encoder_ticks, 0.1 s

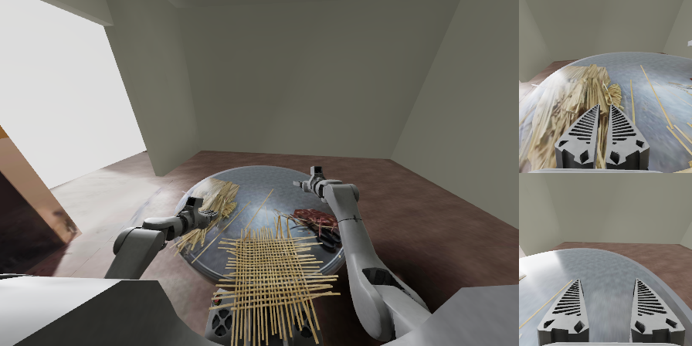R joints -67 -1 1 -102 -1 -55 1, 513 -242 144, 90 -1 -44, -1 -100 1, 119. L joints 97 16 -9 -125 -7 53 -20, 337 258 63, 83 -21 -52, -25 -97 -1, 22. Base. Camera -243 25 592, 89 1 -46, 1 -100 1
1282,2041,2057,885,2039,1419,2060,119,3151,2231,1944,626,1967,2655,1819,22,0,0,2048

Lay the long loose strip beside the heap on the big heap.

1282,2041,2057,885,2039,1419,2060,119,3179,2251,1939,603,1959,2656,1791,22,0,0,2048
